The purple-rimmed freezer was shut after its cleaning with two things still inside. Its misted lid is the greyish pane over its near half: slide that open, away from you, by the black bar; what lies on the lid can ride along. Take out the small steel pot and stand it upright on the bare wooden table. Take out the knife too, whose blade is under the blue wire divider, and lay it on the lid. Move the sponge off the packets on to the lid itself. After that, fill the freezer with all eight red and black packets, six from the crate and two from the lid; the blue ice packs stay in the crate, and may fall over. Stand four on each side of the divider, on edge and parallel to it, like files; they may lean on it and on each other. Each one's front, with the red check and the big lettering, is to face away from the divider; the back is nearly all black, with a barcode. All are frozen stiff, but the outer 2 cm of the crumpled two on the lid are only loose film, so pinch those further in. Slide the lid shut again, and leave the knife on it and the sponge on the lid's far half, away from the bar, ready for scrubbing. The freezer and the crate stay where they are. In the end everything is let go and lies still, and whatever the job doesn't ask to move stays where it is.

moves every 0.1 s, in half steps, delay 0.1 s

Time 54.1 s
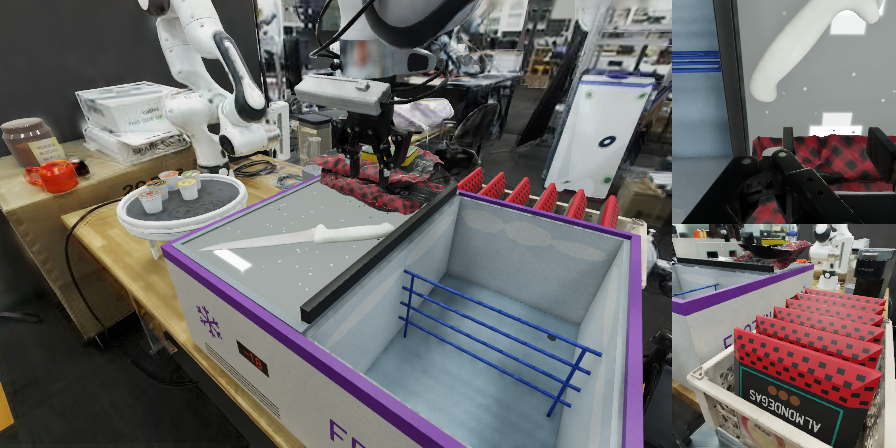C530 R519553388504599512418496557056e619470318

R523482545508436490500
R521484545508436490500
R523486545509438492500
R525486544509438494500
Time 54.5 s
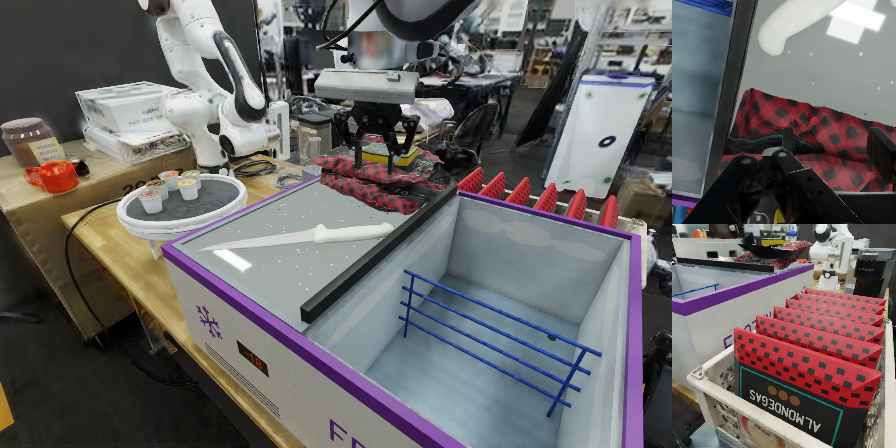C530 R522550394503599516405498531056e621469319

R525486544509438494500
R526486544509436496500
R526486544509436496507
R528486544510438498507
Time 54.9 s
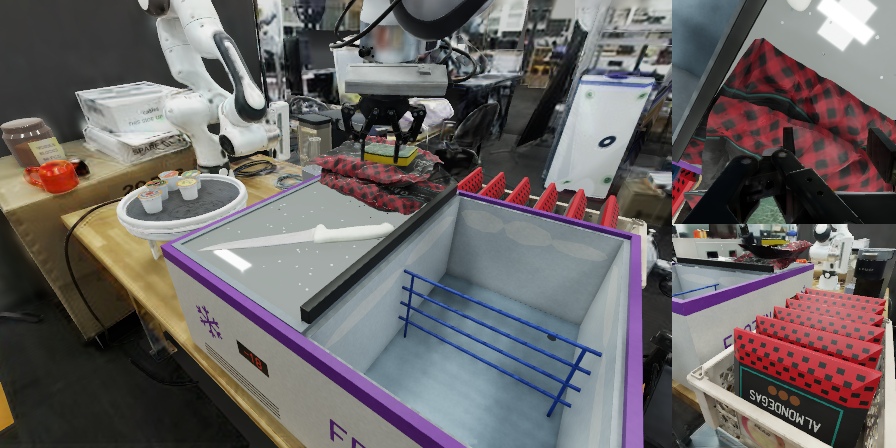C530 R525548401498598520400497503058e625467320

R528488542510438498509
R530488541512438500500
R528490542512438500506
R530490541510438500500
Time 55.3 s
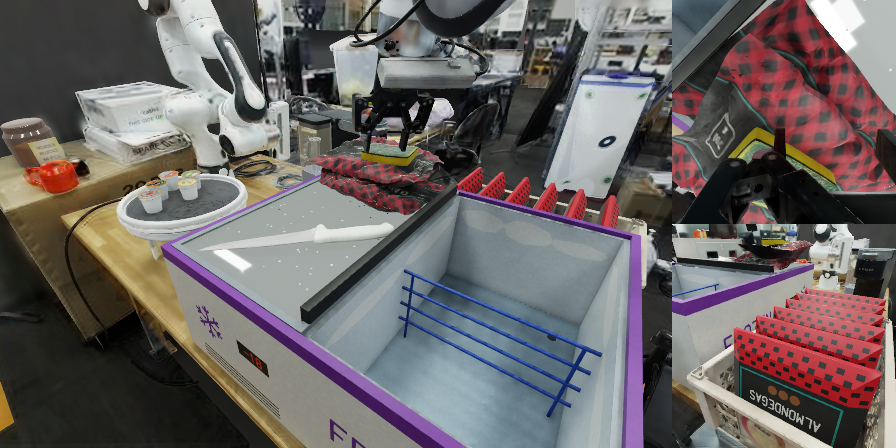C530 R528545407490597523403496474068e630464321

R528490542510438500507
R526490540509438502500
R523490538509438502507
R523490538509438502500
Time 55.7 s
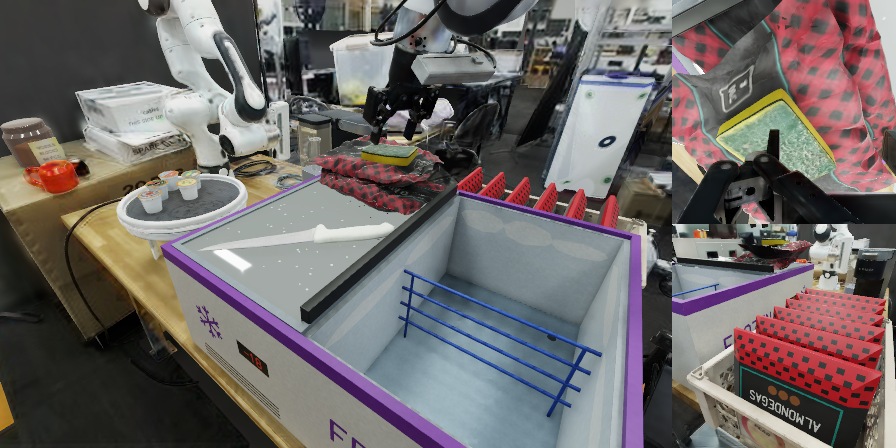C530 R531543413482595524415497448075e634462322

R523490538509438502506
R521492537509440502500
R516496530507454503500
R511496526506460501500
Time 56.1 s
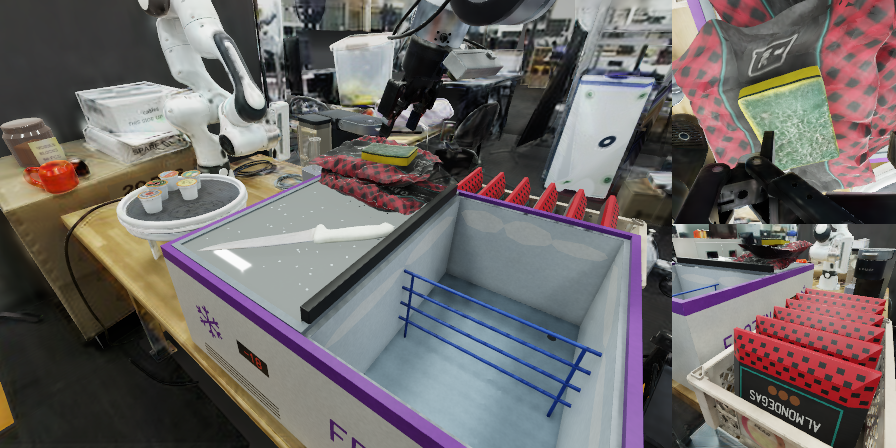C530 R535541418474594521432498427082e637461323

R508498521504464501500
R506498521504466501500
R506498523504468501500
R506498521504476501500
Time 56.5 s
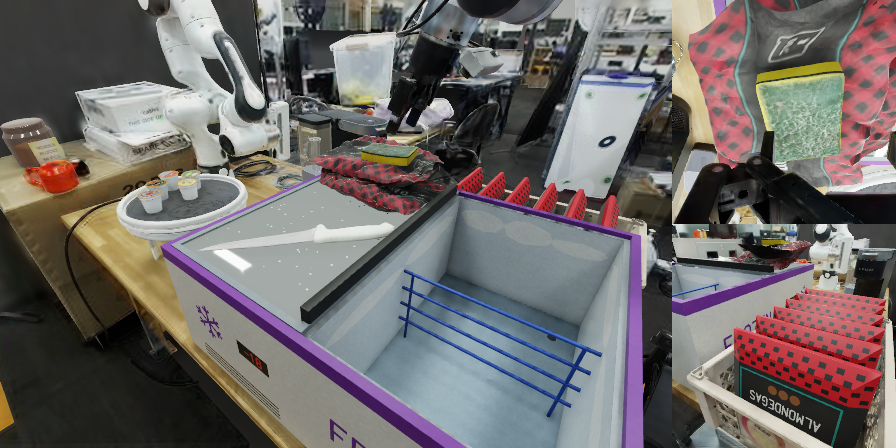C530 R536540420470594519443498418082e639460324

R504498522504476501506
R504498522504474501506
R502498522504474501500
R501498518504482501500
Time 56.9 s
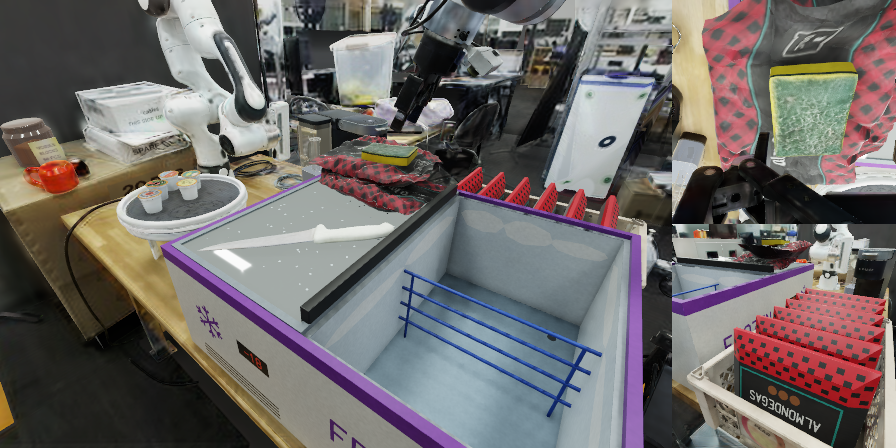C530 R538540422468593517451499413088e639460324

R499500514504488499500
R496500511502490500500
R494500511502492500500
R496502513502492500500
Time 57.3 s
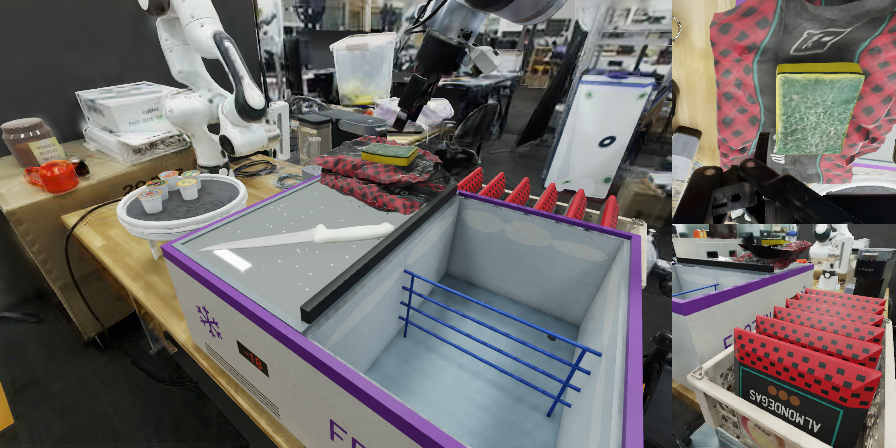C530 R538539422467593516454500411088e640460325

R496502513
R496502511
R496502509
R495504507
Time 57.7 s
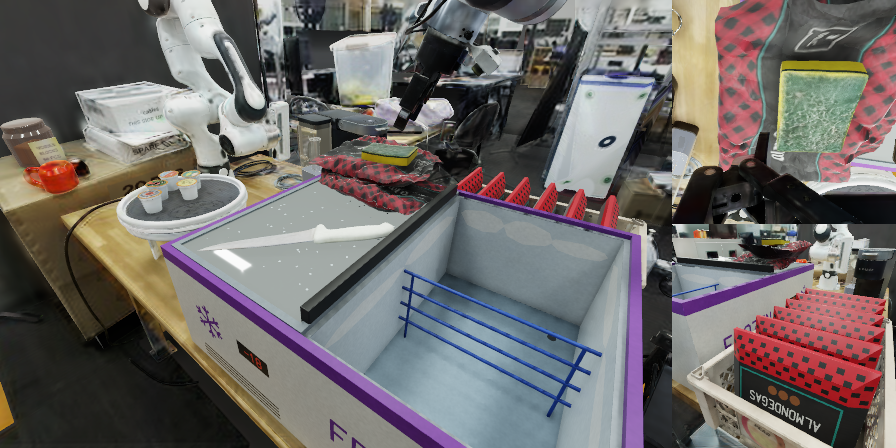C530 R538539423466593516457500410088e640460325

R497504505
R498504502
hold
hold
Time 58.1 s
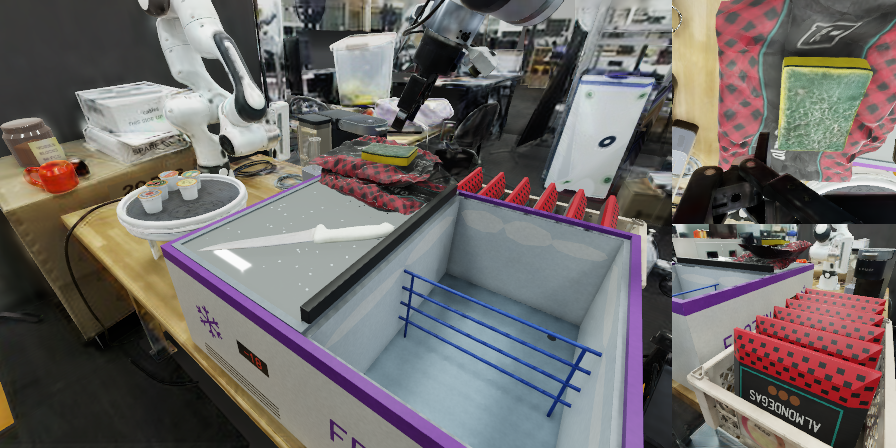C530 R537540424466593517457500410088e639461325

hold
hold
hold
hold
hold
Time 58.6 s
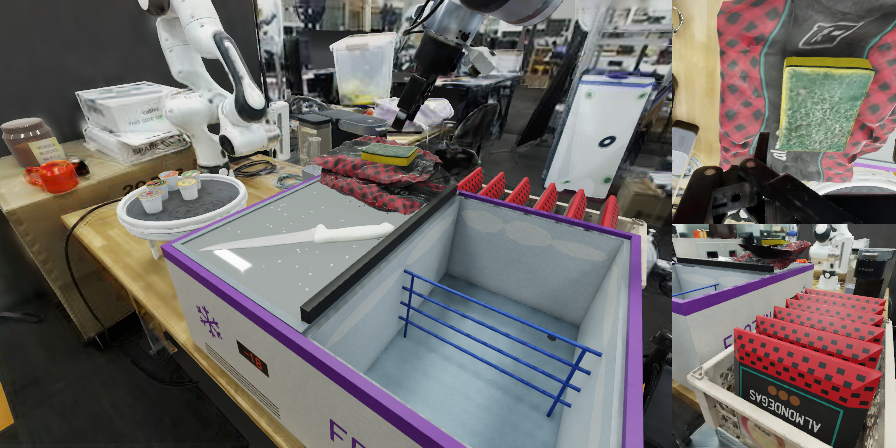C530 R537540424467593516457500410088e638461326

hold
R492518501500506500500
R485538507500512500500
R478556510500514500500
R474562513500514502500
R472558515502512502500
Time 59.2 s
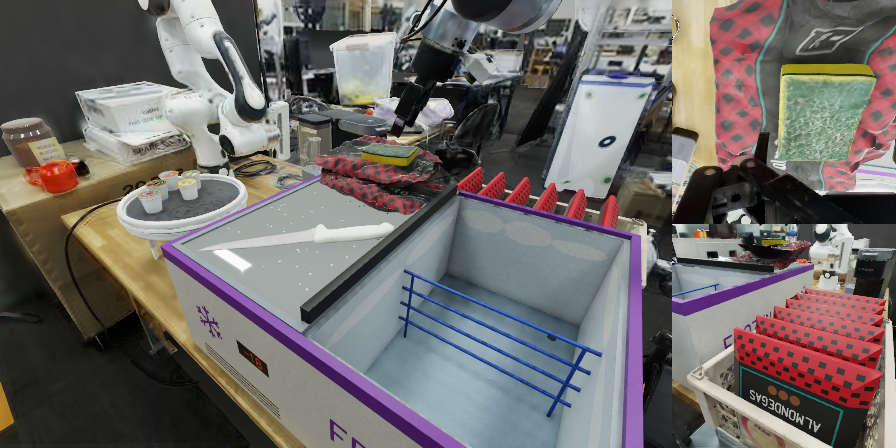C530 R536545424468593516454499411088e637462327

R477546517503510504500
R480528514503510504500
R482520513503508504500
R484514511503508504500
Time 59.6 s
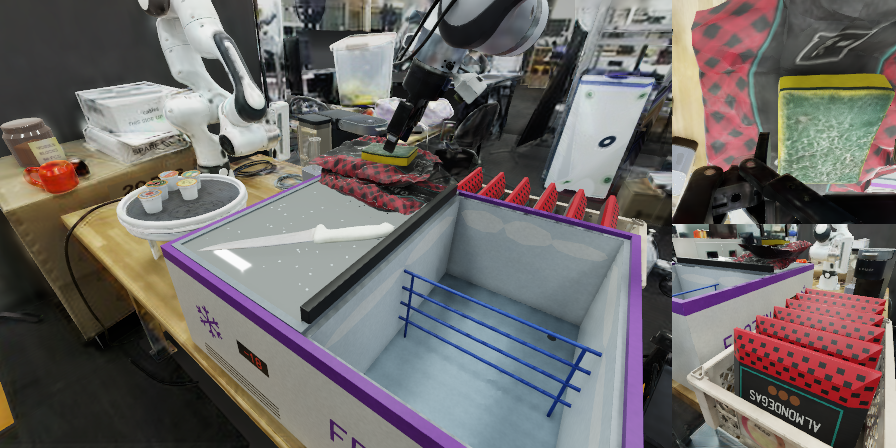C530 R534552425469594516453499412088e634465329

R482516512505506503500
R484516511505506503500
R482518512503506504500
R484518511503506504500
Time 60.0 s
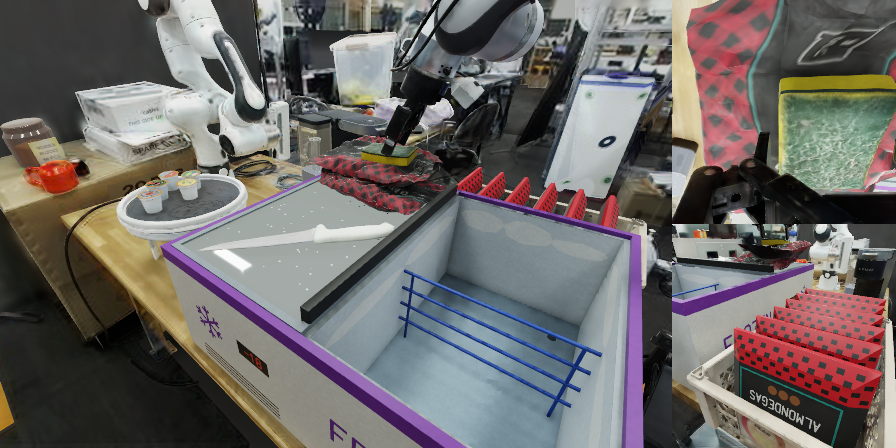C530 R534554425469594516452500412088e632465329

R484516511503506504500
R485512509505506503500
R485506509505506503500
R487504506503506504500
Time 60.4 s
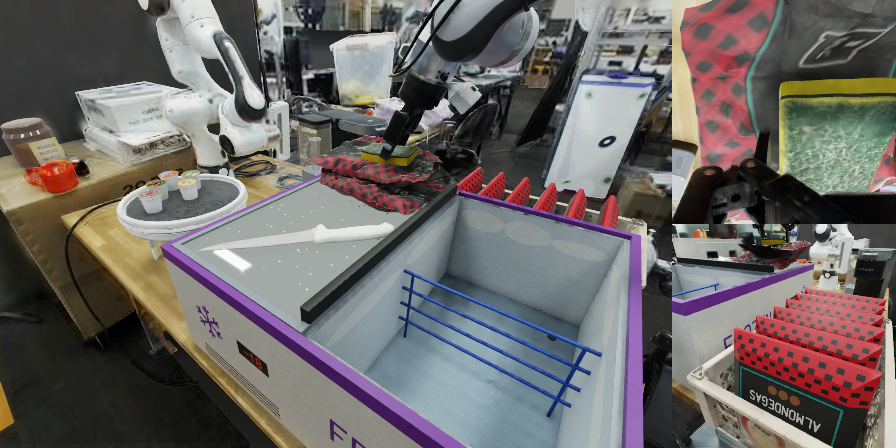C530 R533555426469593517452500412088e632466330

R489502506503506504500
R489502506503506504460
R489502506503506504460
R491502506502504502460
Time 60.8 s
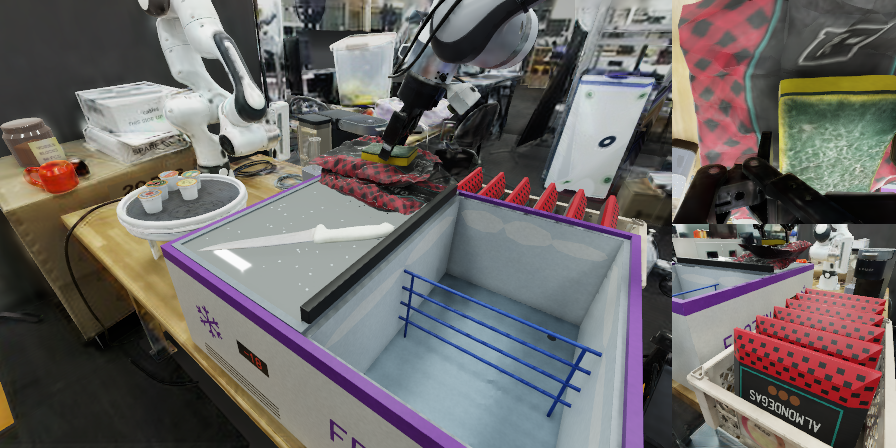C530 R532555426468593518451500413074e631466330

R493502503502502502460
R496506501500500500460
R498506500500500500460
R500506500500500498460
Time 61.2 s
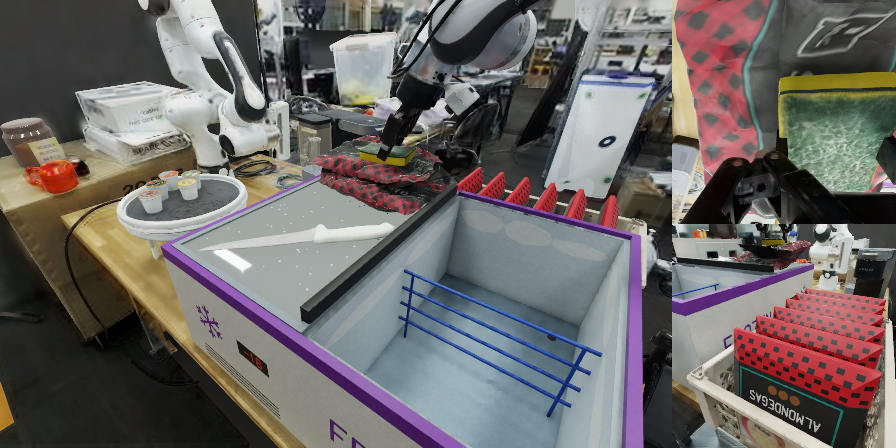C530 R531555427467593518450500413065e631466330

R500504500
R500504500
R500504500
R500504500
R502504500
R502504498
R502504498
R502504498
R502504498
R502502500
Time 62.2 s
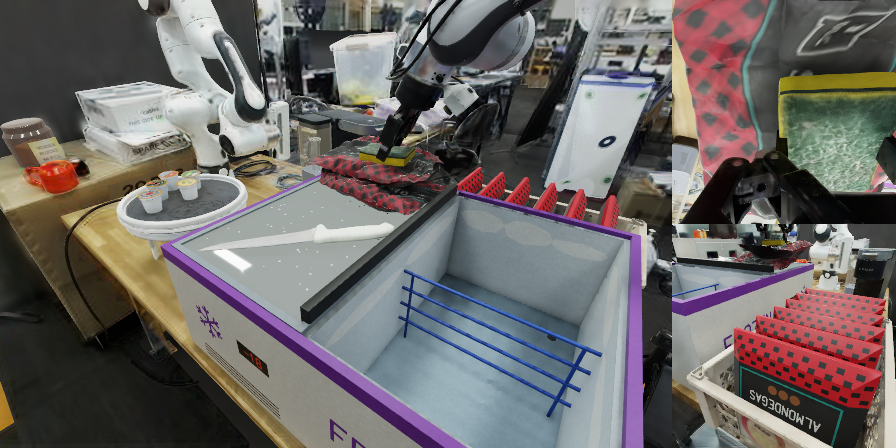C530 R531555427468593519450500413065e631467330

R502502500
hold
R499476492
R496448489500502500490
R473444473500508500490
R452444460500514500490
R438452449498518498490
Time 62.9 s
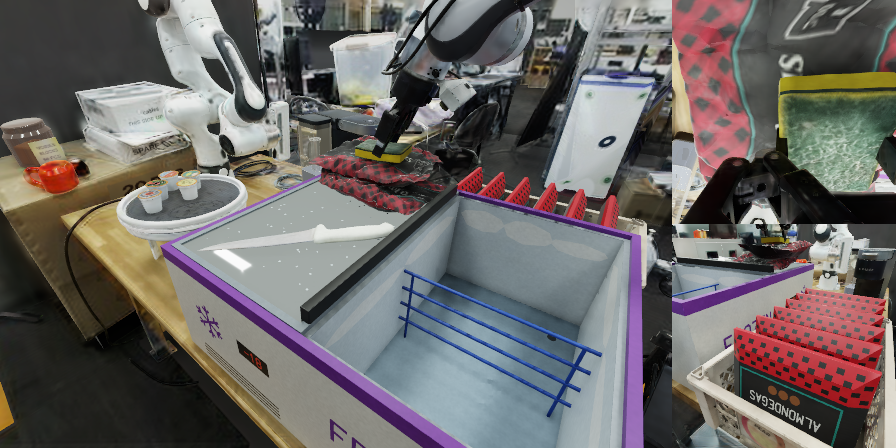C530 R527551425468593521447501415065e629467329

R431464448498520498490
R428476454498520498490
R428486463500522498490
R454488480502516498490
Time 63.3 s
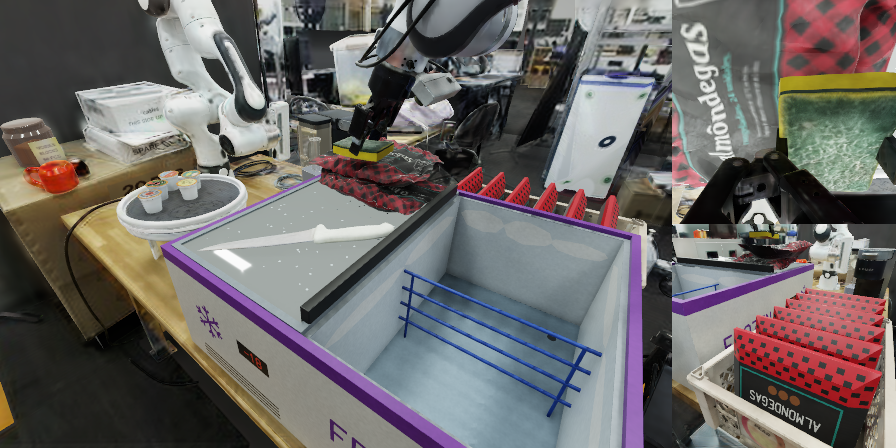C530 R514549415470593522439499421065e626468327

R452492483502516498490
R449494479502518498490
R440494473501520496490
R453490478501516496490
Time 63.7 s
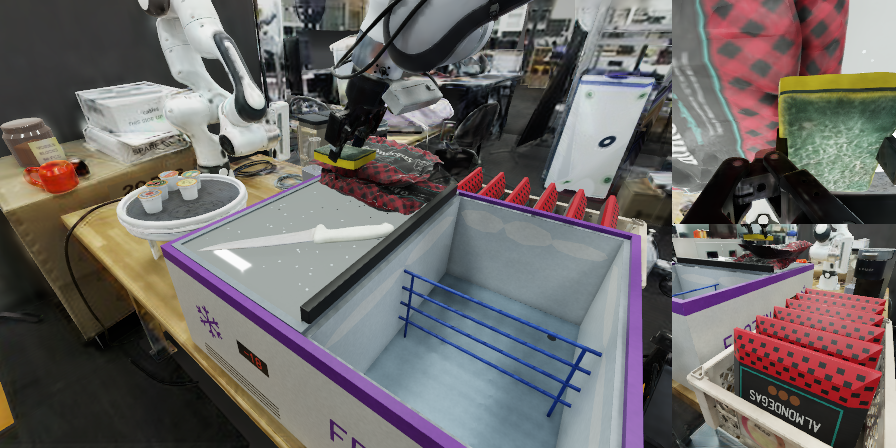C530 R505551410472593525433499426065e620472326

R451494477502516498490
R447500477502518498490
R440504473502520498490
R456498482502516498490
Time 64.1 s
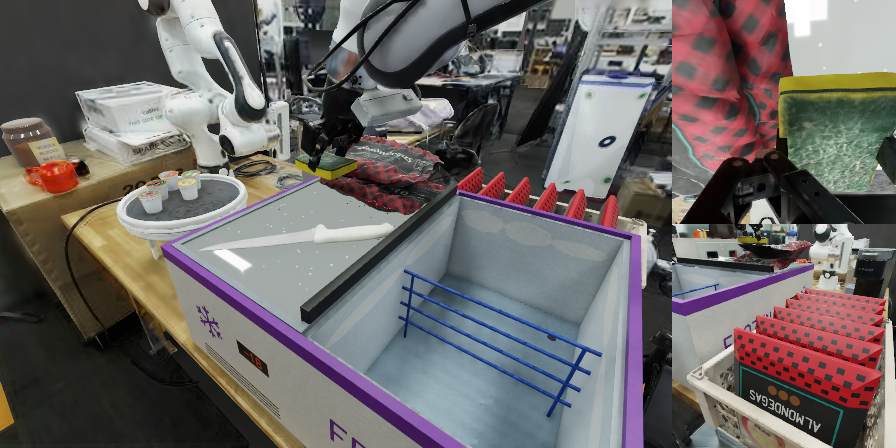C530 R496554404474593526427499432065e614477324

R452502481502516498490
R449504479502518498490
R440506473503520495490
R452500481504516497490
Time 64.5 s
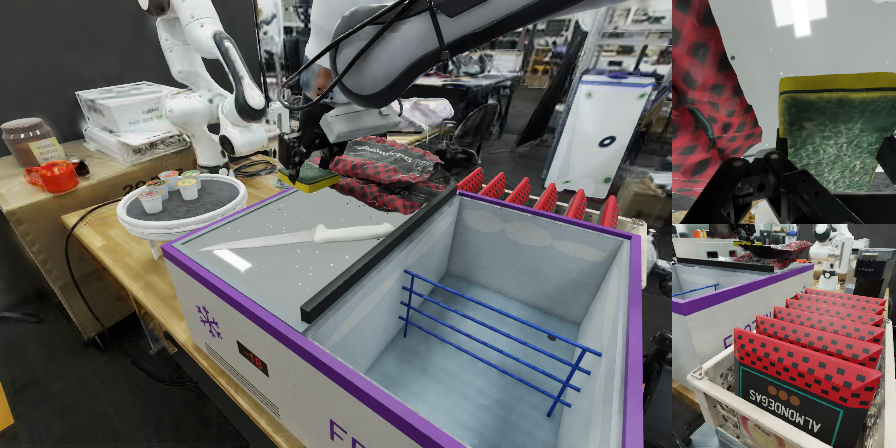C530 R487558398476593528421498438065e608483323

R459514489504512497490
R469522500504510497490
R479526506504508497490
R483518507504508497490
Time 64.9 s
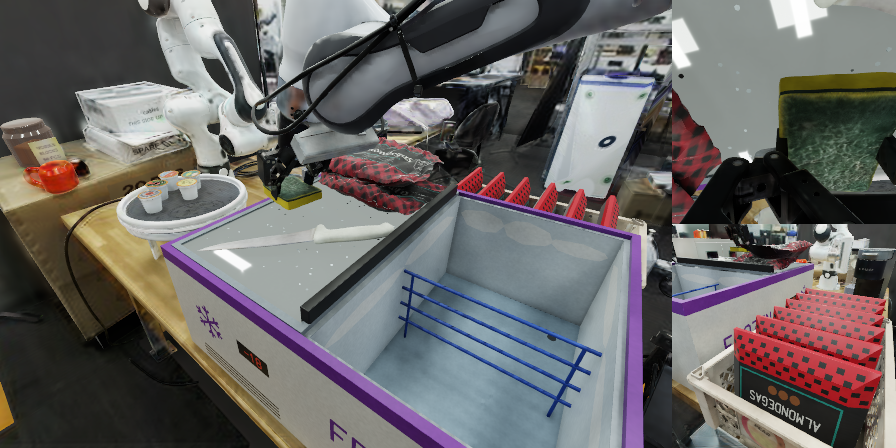C530 R481565395478593529418498442065e603490323

R489512508504506497490
R494504509
R498500511
R500494512
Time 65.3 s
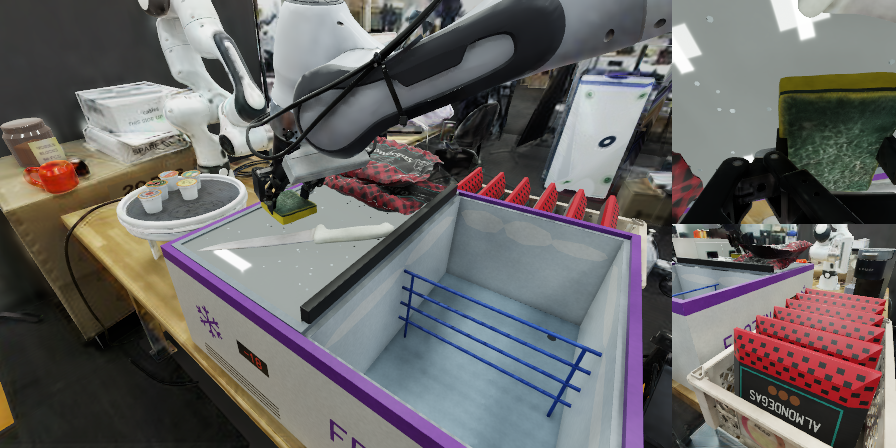C530 R480571395479593529417499444065e600494323

R500490512
R500490512
R500492512
R500498512
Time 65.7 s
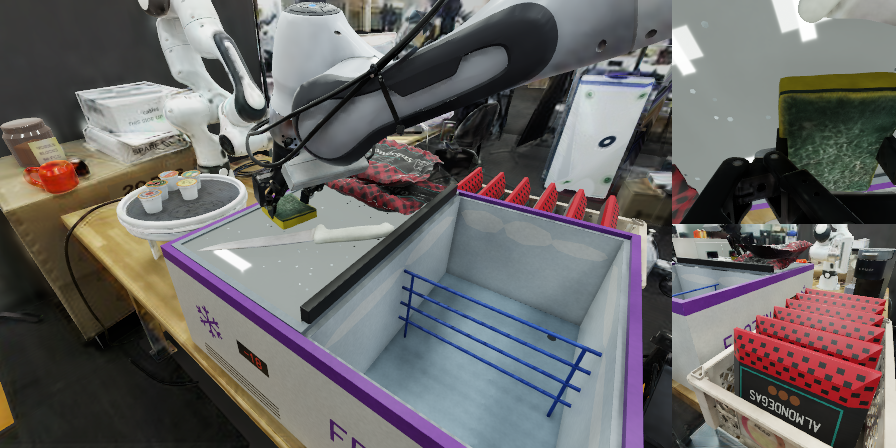C530 R479573395480594529417499444065e599495323

R500498512
R500496512
R500496512
R500496512
R500496510
R500496512
R500496512
R500496512
R500496512
R500496512504500501523
R500496512504500501523
R500496510504500501523
R502492510504500501516
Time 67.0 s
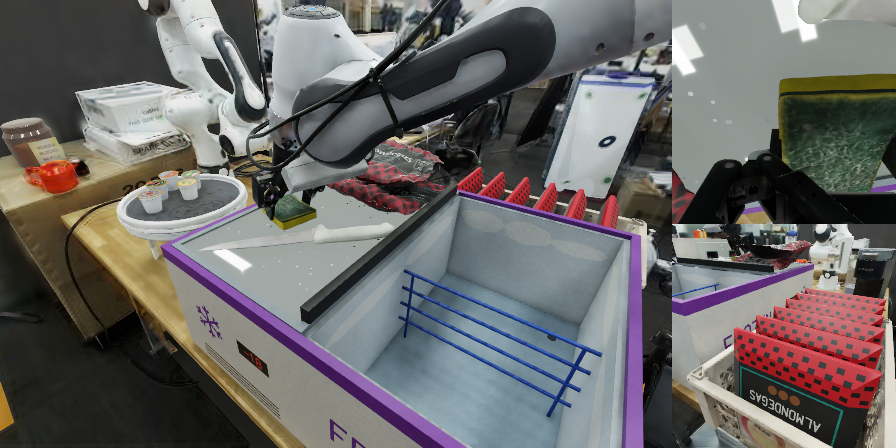C530 R479575395480593529417500444081e599495323

R501482508504500501506
R503480504
R502482500
R503486495
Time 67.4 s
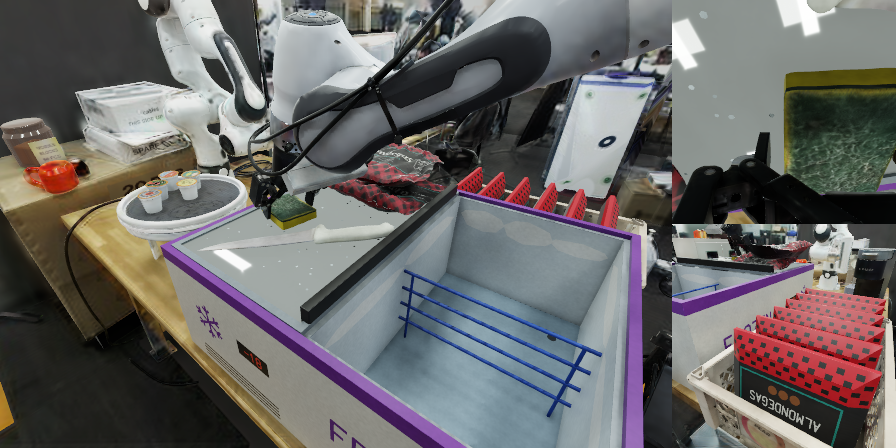C530 R479574397479593532417500444087e599496323

R503490495
R506494497
R507500497
R507504497
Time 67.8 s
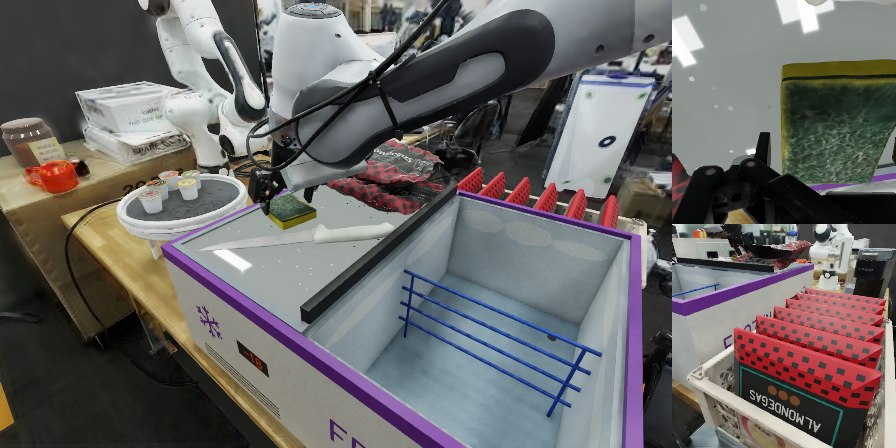C530 R479572397478592532417500444087e599495323

R514478487
R520448478
R555424469497508496500
R591410463495514493500
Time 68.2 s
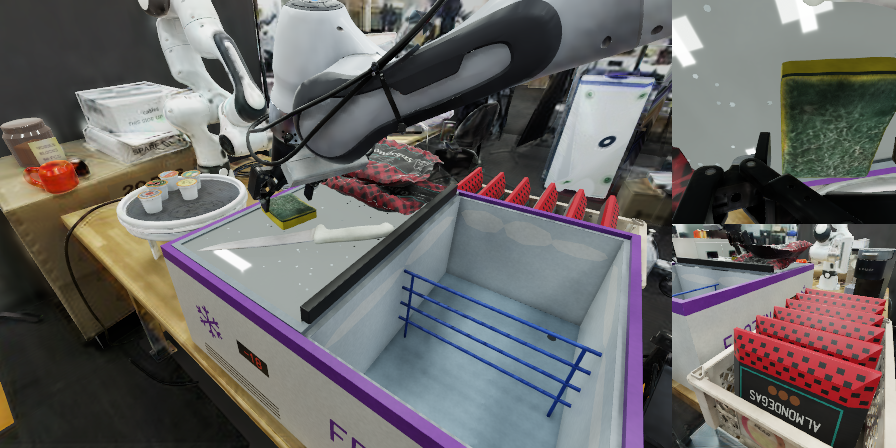C530 R480567395478592532417499445087e601491321

R614428467492520491500
R622450469492522491500
R623472473493522493500
R596490478495516495500
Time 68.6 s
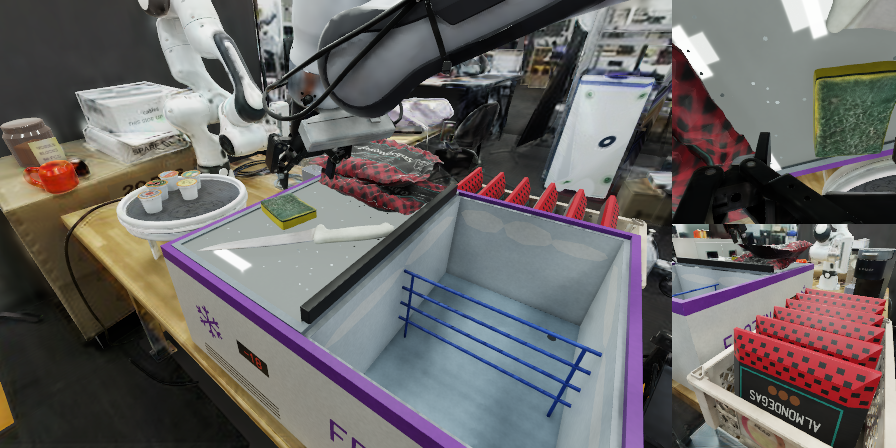C530 R494556393484594531411500454087e609479317

R592494479495516495500
R592490479495518495500
R598484480495520495500
R578484481495516495500
